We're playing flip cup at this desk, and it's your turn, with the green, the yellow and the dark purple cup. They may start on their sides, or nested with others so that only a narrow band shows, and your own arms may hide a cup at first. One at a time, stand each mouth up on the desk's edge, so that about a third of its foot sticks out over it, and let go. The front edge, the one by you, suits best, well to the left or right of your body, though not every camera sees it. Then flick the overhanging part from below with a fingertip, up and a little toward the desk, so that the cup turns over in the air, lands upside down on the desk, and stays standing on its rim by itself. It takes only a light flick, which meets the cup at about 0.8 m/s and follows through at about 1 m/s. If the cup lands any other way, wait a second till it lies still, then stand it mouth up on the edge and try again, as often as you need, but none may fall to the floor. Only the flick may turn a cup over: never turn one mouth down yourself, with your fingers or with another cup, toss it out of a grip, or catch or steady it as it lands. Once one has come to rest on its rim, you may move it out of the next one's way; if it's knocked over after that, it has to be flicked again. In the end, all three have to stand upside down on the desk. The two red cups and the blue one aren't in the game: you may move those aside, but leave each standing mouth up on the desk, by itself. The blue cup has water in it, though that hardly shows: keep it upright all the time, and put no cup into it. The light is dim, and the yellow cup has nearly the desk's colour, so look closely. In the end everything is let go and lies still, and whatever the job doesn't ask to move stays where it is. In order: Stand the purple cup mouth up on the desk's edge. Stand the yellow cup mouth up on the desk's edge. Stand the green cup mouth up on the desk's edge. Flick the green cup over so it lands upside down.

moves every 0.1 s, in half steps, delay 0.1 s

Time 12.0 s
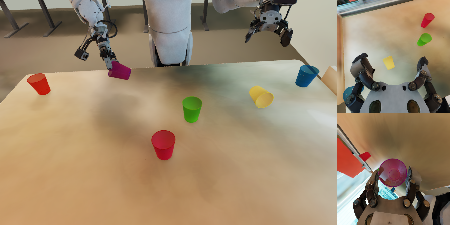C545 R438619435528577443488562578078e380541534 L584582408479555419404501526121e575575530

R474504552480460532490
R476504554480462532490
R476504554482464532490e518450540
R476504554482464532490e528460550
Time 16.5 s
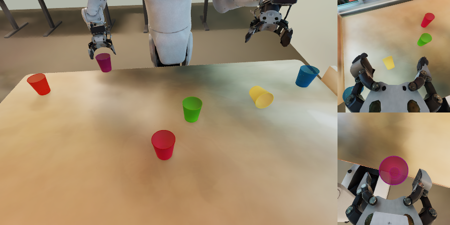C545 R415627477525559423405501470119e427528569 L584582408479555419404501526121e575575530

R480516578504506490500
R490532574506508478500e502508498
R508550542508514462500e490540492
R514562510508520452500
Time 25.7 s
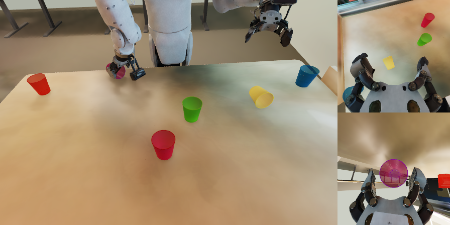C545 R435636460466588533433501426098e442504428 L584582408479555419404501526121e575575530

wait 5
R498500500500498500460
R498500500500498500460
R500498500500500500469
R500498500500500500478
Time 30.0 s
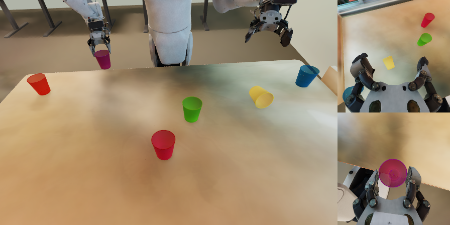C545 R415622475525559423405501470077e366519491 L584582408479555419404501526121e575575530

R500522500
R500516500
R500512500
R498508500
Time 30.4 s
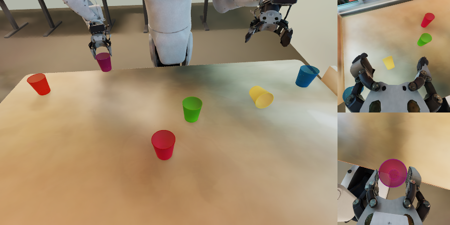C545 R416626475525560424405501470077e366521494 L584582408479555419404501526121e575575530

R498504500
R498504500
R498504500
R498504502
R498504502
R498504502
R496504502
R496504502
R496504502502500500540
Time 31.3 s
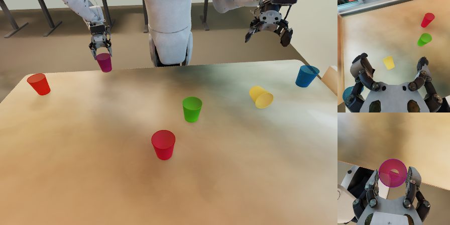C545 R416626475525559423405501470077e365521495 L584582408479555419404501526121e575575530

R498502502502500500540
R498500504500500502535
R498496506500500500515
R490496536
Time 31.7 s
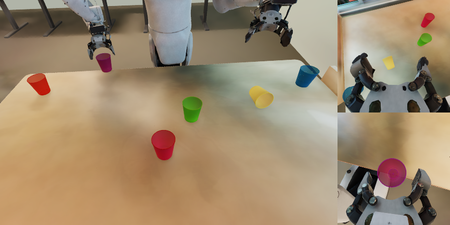C545 R415627475525560424405501470117e365521496 L584582408479555419404501526121e575575530

R482498564
R478514580504504492500
R480526576504508484500
R486538550506514470500
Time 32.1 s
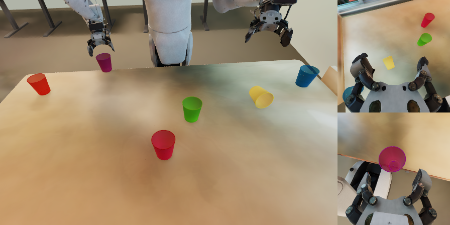C545 R412627485526558423404505471119e366523501 L584582408479555419404501526121e575575530

R494542524508518458500
R498548502508518454500
R500552496508518452500
R500554494510518452500
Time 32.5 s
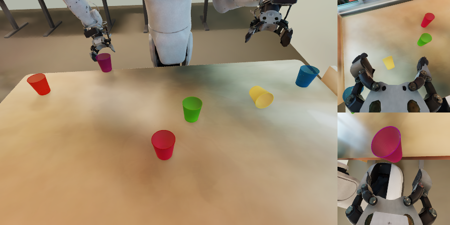C545 R412636491535555424408537484119e368529512 L584582408479555419404501526121e575575530

R498554494510516454500
R498542492508512466500
R498532494506510476500
R498514498502506488500
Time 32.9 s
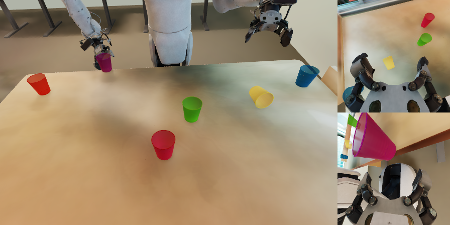C545 R413645490542549424422563497119e372537520 L584582408479555419404501526121e575575530

R498506500
hold
hold
hold
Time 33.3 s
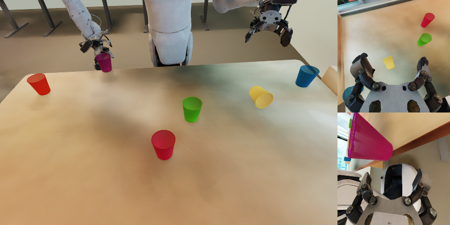C545 R412646489542548423424565499119e373539522 L584582408479555419404501526121e575575530

hold
R506508498502500496500e504506506
R520530492506504488500e518524524
R536552480510508480500e536544542
R546560470510510474500e552560552
R548552466506510470500e562562550
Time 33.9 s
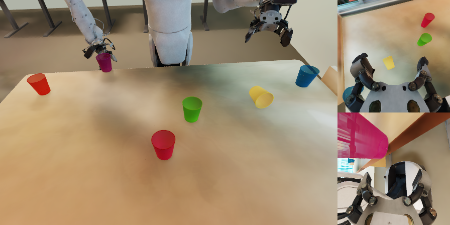C545 R419653489546548425432573505119e378544527 L584582408479555419404501526121e575575530

R542538470504510474500e558556542
R526522478502508484500e540534526
R508506488500504494500e518514510
R498500494
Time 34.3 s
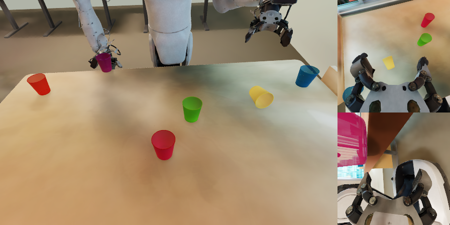C545 R427660484550543425445583510119e387553534 L584582408479555419404501526121e575575530

hold
hold
hold
R506366480470514482500
R514232460440526466500
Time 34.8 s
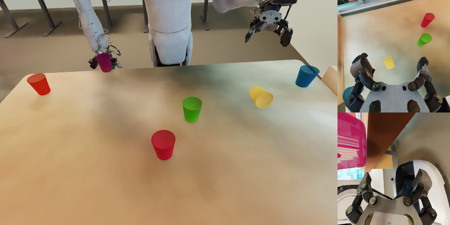C545 R427655482549538421447584507119e387551536 L584582408479555419404501526121e575575530

R544180456418518490500
R566182450406512522500e484386534
R542306468442508516500e488434512
R514436492484500500500
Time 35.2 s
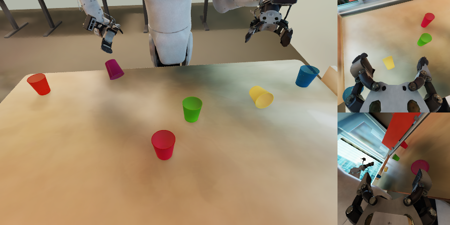C545 R435598472541488410446577466119e382532543 L584582408479555419404501526121e575575530

hold
hold
hold
hold
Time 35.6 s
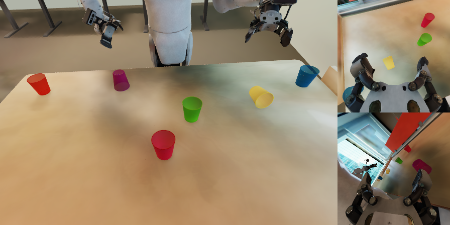C545 R436594472541485410446576463119e381530542 L584582408479555419404501526121e576575529

L504516494516498500485
L508534488532494500485
L510540480540494500489
L510544478544492500500
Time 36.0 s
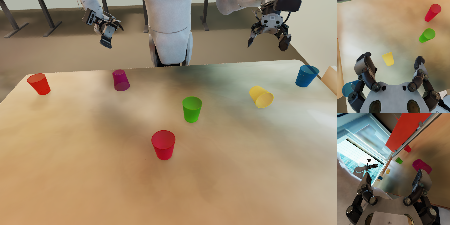C545 R436594472541485410446576463119e381530542 L585586408481564426403498523108e579576525

L514546474546492500500e598476414
L512548474548492498500e602462410
L520552480550490494500
L514550478548490496500
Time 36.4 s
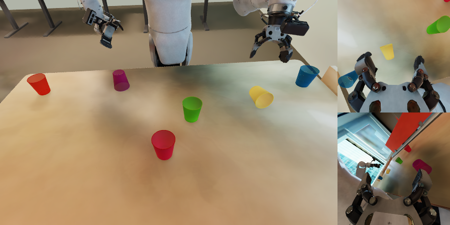C545 R436594472541485410446576463119e381529542 L588597403485588454401490513106e599570506

L520550480550490494500e608392397
L524552480550490490500e581390386
L528550478548488488500
L526548476548488488500
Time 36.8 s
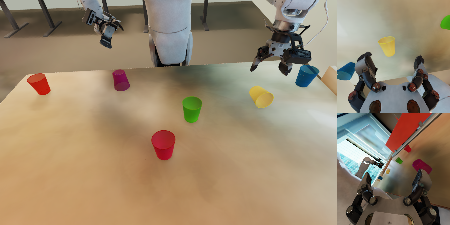C545 R436594472541485410446576463119e381529542 L590608400489598486401489502106e615552485

L524546476548488488500e489414366
L528544474548486486500
L528534476540488486500e449436380
L526522478530492488500e446452406
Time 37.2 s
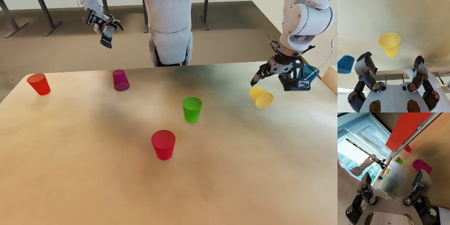C545 R436594472541485410446576463119e381529542 L592618397494598519400495492106e613539463

L522506484512496492500
L512500492
hold
hold
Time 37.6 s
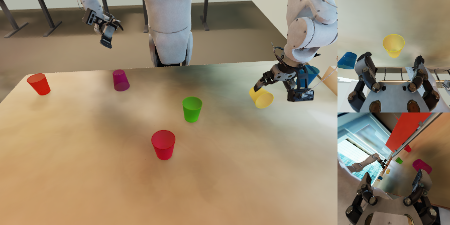C545 R436594472541485410446576463119e381529542 L594620395497596528401500489106e607534452

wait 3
L500516502500500500493
L500532502500500500493
L496546508502500500495
L496552508
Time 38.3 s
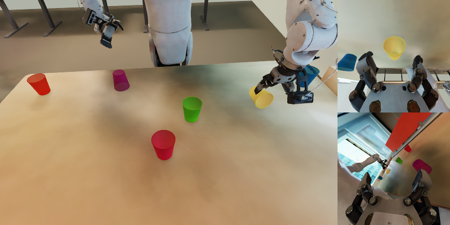C545 R436594472541485410446576463119e381529542 L595624395497596527401500489100e606535452

L496554508e482510488
L498556510e482510488
L504540506
L500530504
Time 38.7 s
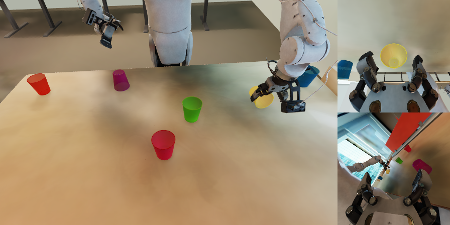C545 R436594472541485410446576463119e381529542 L595634396497596527401500489099e602538450

L498516504
L498508504
hold
hold
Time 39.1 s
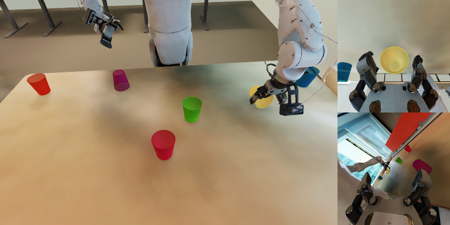C545 R436594472541485410446576463119e381529542 L595636396497596527401500489099e601539449

L498502502
L498502502
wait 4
L498500500500500500460
L498500500500500500460
L500500500500500500468
L500500500500500500478
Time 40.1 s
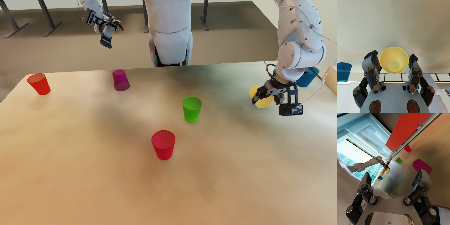C545 R436594472541485410446576463119e381529542 L595636396497596528401500489078e601539449

L500500500500500500478
L500500500500500500478
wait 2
L498472504
L498444506
L494426520490502500490
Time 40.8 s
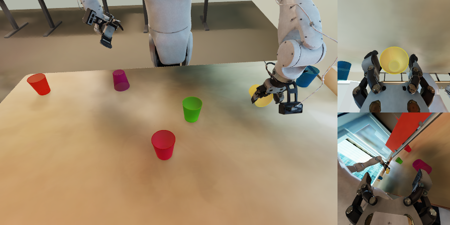C545 R436594472541485410446576463119e381529542 L594634397497596528401500489078e604538452

L488424536482504502490
L478446568466508506490e601438612
L468466586452510508490e597438642
L465484618450514508490
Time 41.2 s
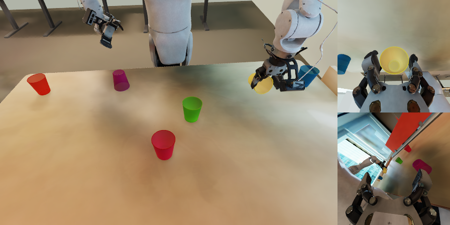C545 R436594472541485410446576463119e381529542 L592622402496599514401497490078e618529463

L459490628452514508490
L457494632452512506490
L457496632452510506490
L457498636454510504490
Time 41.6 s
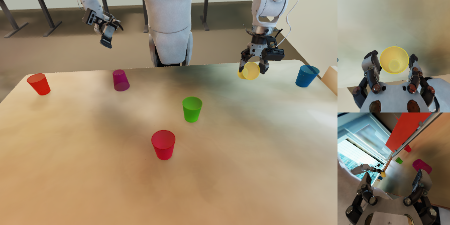C545 R436594472541485410446576463119e381529542 L584619425491595470400491502078e630514495

L459498636456510504490
L459500638458508504490
L463502638458506504490
L461504638456506504490
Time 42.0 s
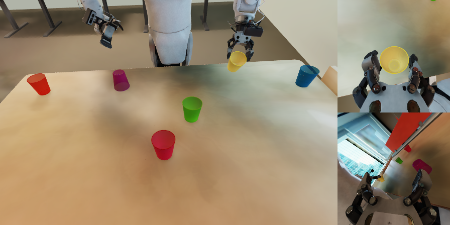C545 R436594472541485410446576463119e381529542 L576616448486576437401492512078e630507504

L461506638454508502490
L459506642452508500490
L455506646450510500490e468660524
L465518610464508500490e466622544
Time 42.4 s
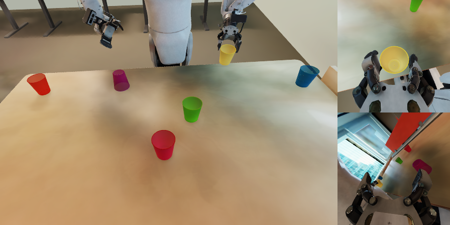C545 R436594472541485410446576463119e381529542 L570615469483550415402496518078e629524501

L482536574484502500490e472576548
L496526528
L502510506
hold
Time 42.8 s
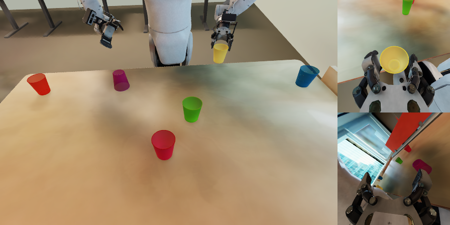C545 R436594472541485410446576463119e381529542 L566619481481540410402498520078e625539507

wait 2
L502512502500500496490
L504524506502500494490
L502524506
L502520502e496502522
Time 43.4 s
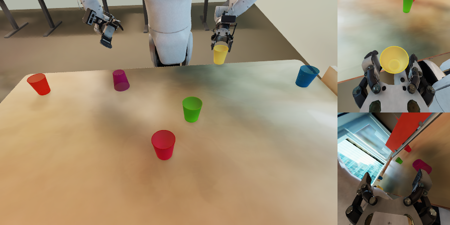C545 R436594472541485410446576463119e381529542 L566622482482541410402500520078e624541508

L500514500e498496526
L504510502
L502506502
L502504500
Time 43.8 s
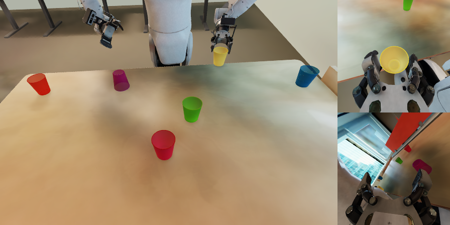C545 R436594472541485410446576463119e381529542 L567624482482541410402501520078e623541511

hold
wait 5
L500502502500500500540
L500502502500500500540
L502502504500500500535
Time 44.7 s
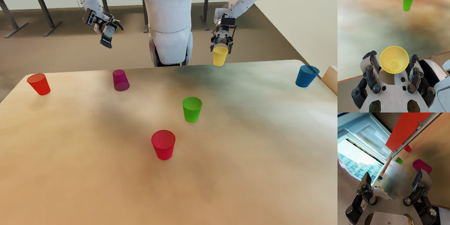C545 R436594472541485410446576463119e381529542 L567624482482541410402501520094e623541511

L502498506500500500516
L508498534e498490534
L512498560e494488550
L522504590
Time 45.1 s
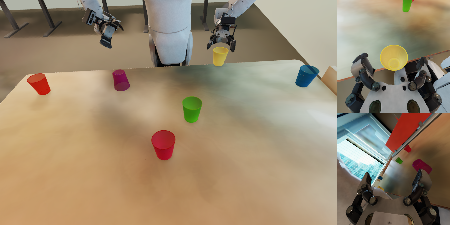C545 R436594472541485410446576463119e381529542 L567623486481540410402500520120e623540514

L522500598
L516516580506498512500
L514530560510494524500
L504540524512494536500
